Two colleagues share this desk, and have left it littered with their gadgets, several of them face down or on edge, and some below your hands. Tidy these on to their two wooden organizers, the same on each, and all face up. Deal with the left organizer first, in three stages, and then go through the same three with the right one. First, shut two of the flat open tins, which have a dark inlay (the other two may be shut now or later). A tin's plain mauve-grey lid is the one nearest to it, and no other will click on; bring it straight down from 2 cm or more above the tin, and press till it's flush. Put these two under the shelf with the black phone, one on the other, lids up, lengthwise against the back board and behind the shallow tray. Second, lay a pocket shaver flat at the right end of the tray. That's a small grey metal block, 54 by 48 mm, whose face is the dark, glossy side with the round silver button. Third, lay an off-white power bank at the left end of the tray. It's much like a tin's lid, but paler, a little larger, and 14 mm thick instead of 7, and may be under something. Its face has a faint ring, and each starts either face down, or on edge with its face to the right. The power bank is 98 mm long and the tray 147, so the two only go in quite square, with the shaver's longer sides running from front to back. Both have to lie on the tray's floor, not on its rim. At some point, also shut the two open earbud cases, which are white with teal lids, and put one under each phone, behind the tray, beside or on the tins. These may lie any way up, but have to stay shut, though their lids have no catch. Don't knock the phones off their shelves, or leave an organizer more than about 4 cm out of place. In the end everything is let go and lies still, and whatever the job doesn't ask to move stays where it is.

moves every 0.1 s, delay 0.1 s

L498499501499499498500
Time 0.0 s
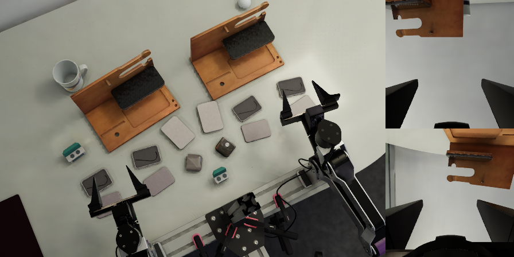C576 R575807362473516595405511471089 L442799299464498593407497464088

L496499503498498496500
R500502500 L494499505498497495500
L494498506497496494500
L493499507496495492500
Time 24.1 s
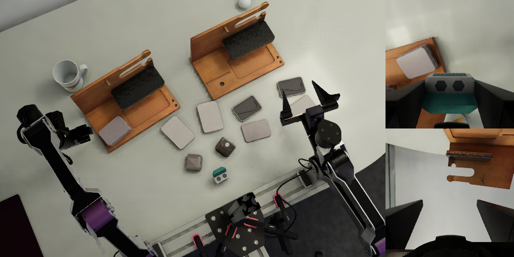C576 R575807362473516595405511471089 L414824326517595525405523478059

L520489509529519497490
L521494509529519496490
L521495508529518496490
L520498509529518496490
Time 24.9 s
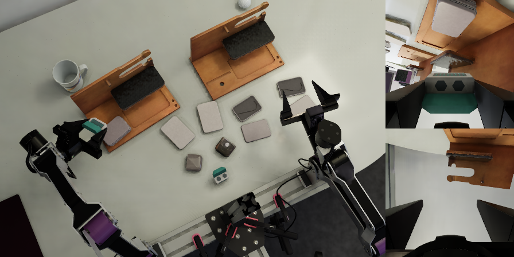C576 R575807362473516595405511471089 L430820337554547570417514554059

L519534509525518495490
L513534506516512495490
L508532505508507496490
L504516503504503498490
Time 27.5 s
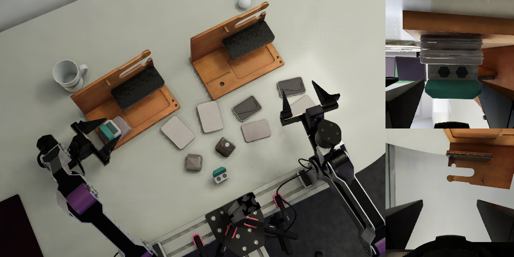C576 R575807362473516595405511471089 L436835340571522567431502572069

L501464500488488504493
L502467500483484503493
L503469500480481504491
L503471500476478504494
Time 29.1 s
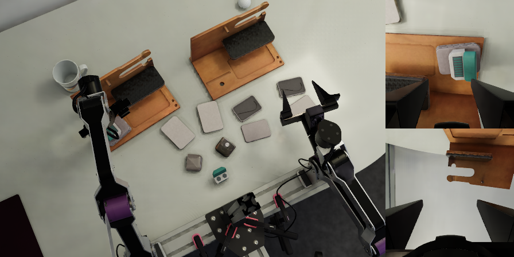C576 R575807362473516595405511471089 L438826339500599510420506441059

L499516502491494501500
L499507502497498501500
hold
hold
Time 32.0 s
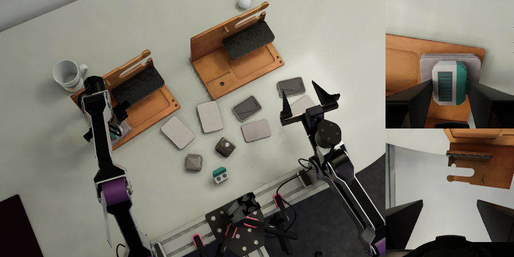C576 R575807362473516595405511471089 L435842338498600499425498433043

L500500500500500500514
L500500500500500499512
hold
L499486501
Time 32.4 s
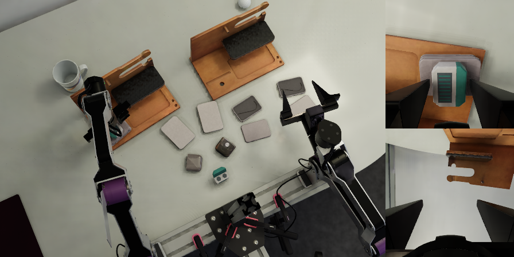C576 R575807362473516595405511471089 L435842338498600499425498433055

L499473500501500501500
L499473499506503503500
L499476499512506505500
L500485492515509507500
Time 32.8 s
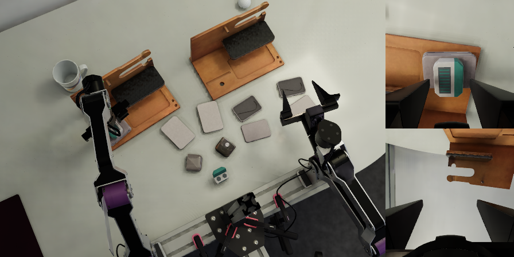C576 R575807362473516595405511471089 L435836338497600503424500435055

L501492488516511508500
L502496485517511508500
L502499484518511508500
L502501483519512509500
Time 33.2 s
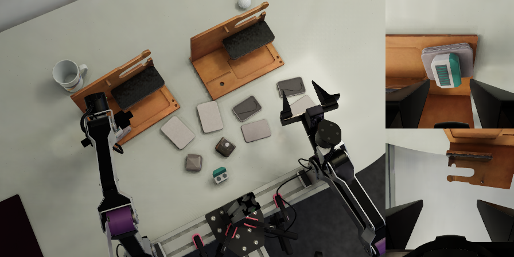C576 R575807362473516595405511471089 L435833336488595528415504448055

L501503482519512509500
L502504482519512508500
L502505482519511508500
L502510483517510508500
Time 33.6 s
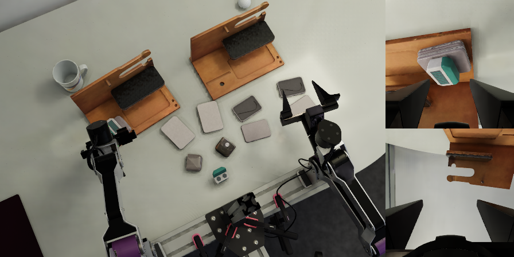C576 R575807362473516595405511471089 L434834331483581556406504465055

L502514484515510507500
L503517486513509506500
L502520487511507505500
L502523489509506504500
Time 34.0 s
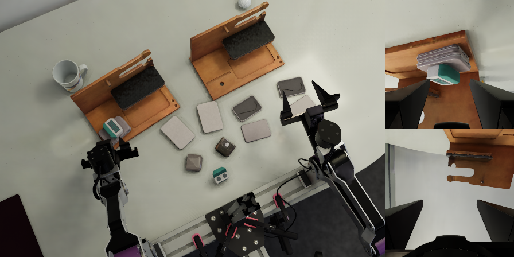C576 R575807362473516595405511471089 L434837328484564575402500479055

L501526491507506503500
L501525495503504502500
L501523498500502500500
L501513501
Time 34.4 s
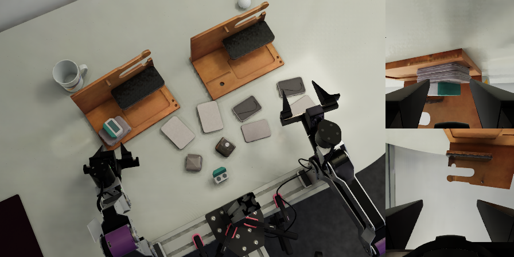C576 R575807362473516595405511471089 L434845326486555582401498485055

L501506500
hold
hold
hold
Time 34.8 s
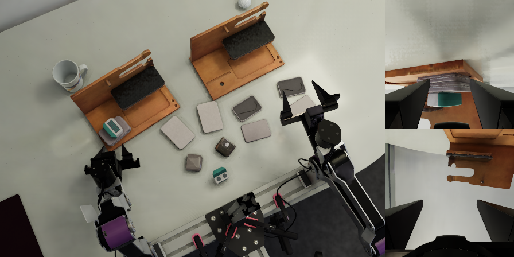C576 R575807362473516595405511471089 L434848326487557581401498485055

hold
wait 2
R498500500 L499504509
R496499501499499499500 L498508517
R493499501498497499500 L497508521
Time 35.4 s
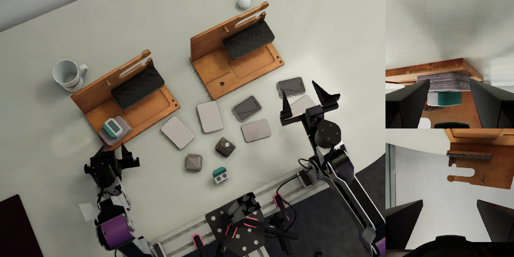C576 R575807362473516595405511471089 L434848328487556582401498486055

R493499501498497499500 L497505522
R491497501498497499500 L495501525500502500500
R490497501498497499500 L494501527500504500500
R488496501497497499495 L494500529500505500500
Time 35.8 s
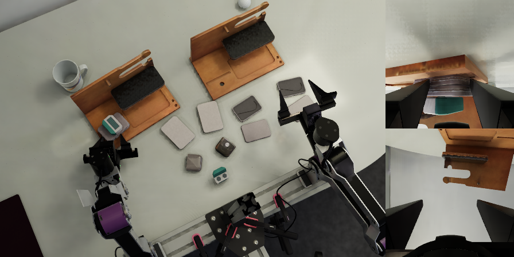C576 R572807362470519593406511467089 L433849336489556582401498488055

R488497502496497498495 L494499529500505500500
R484496502496495498495 L497499530500504500500
R482496503495495498500 L501499531501505500500
R477495503493493497494 L507499530501505500500
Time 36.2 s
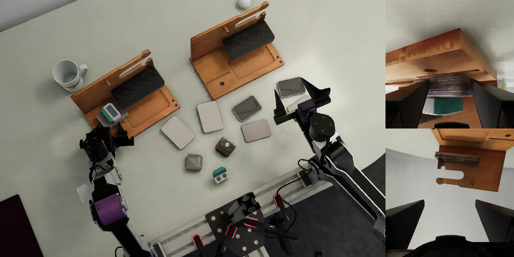C576 R567806363466524591408512462084 L431849347494556582400498494055

R474494504493492496495 L513500528500505500500
R466493503491489495491 L517501523500503500500
R459494502488487494493 L519501520
R451497495485484491494 L521501517
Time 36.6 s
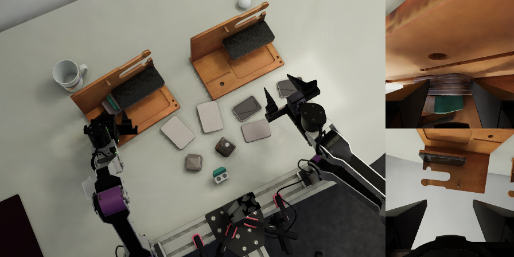C576 R557803364457535583414513450075 L435849356498556583400497499056

R447502488483482488500 L522500516
R443506476482479486500 L520500515
R442509469482478485500 L517501513
R442511466483478484500 L513501512
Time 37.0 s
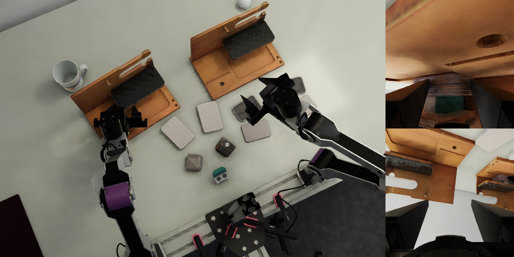C576 R537804358447559561431512428071 L443849362499555583400498500056

R442512465484478482500 L510500511
R445517463485479481500 L506500507
R448521461487479481500 L502500504
R458533457489482483500 L501500502
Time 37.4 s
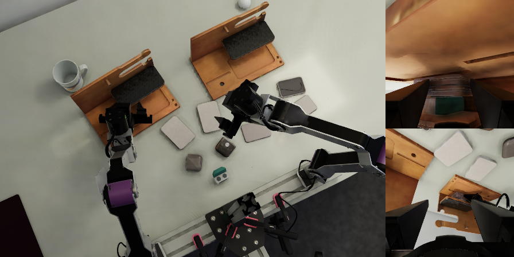C576 R517809345450581531457507410071 L446849364499556583400498500056

R467541454491484484500
R477548451493486484500
R480550451494487485500
R483549454494488487500
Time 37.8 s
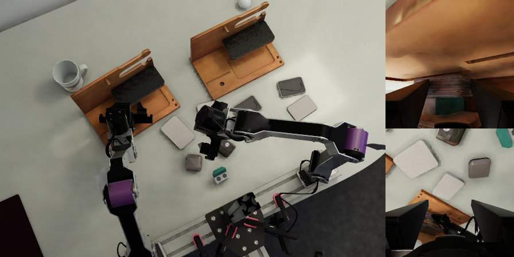C576 R504823328463592512477504403071 L446849365499556583400498500056

R484548458495489488500
R489542473497493492500
R493538485498497496500
R498523494
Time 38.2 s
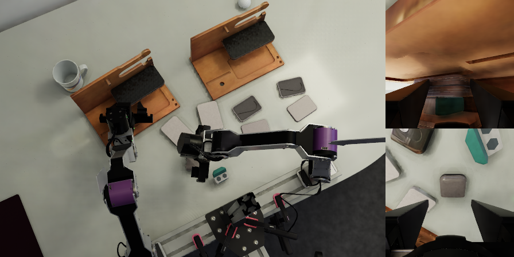C576 R499840315474597504490501401071 L446849365499556583400498500056

R502511497
R501503499
hold
hold
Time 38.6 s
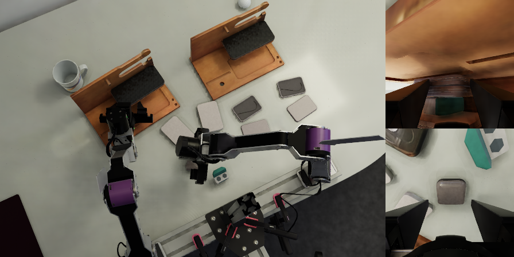C576 R499844314476597503490501401071 L446849365499556583400498500056

R500511499 L501497487
R501521499 L503494474
R503525499 L506484460
R505525499 L507475453
R503515499500500498494 L508466461497499495500
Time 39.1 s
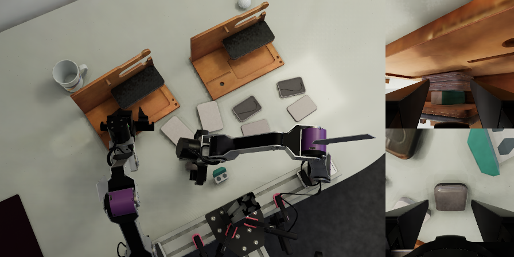C576 R498850314474596503490500401071 L448846356498556583400498500056

R502508499500500498494 L509463470495497491500
R501503499500500499460 L511462484493494485500
R500501500500500500460 L513463493492493482500
R500501500500500500460 L514463500491492479500
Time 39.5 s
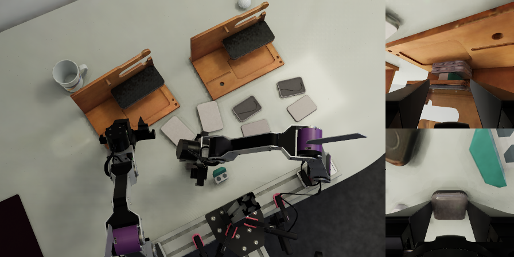C576 R499853314475597503490500401054 L451834345501565576401513490056

R500501500500500500460 L515464502489492477500
R499487500500500500460 L516461502488491475500
R499474500 L516458503488490474500
R490470505498504507490 L517457503487489473500
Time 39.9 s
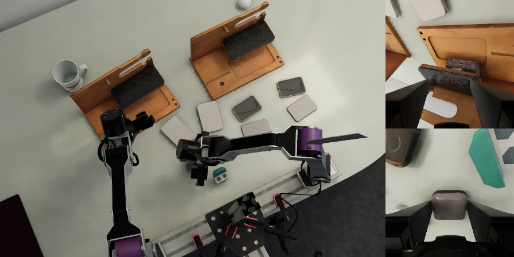C576 R500852314478597503490501401054 L457822344515575564414542470056

R477468509496509515490 L517457503485489471500
R469474517493516521490 L517458503485489471500
R463477525491520526490 L515459503485488471500
R465475530490521528490 L515459502485488471505
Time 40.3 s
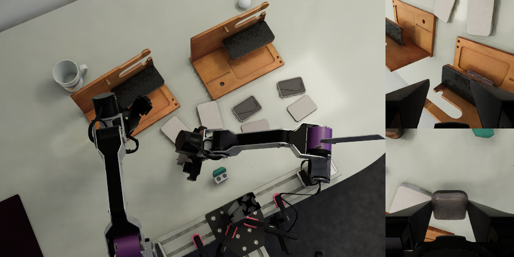C576 R490841317457590500476489404054 L465805344537577552444563446056

R469473532489520528490 L515459502485488471505
R473466534489519530490 L515461502485488471505
R477461535488518531490 L515462502485488472500
R485455535488515532490 L511469502488491477500
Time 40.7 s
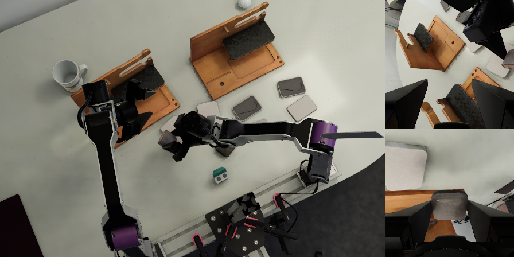C576 R477830328425566503461459418054 L472789344559568544484563424061

R490451535489513532490 L509476501492494482500
R499446534489511532490 L504488500495497490500
R505444533490509532490 L501497499498499497500
R514444529491507531490
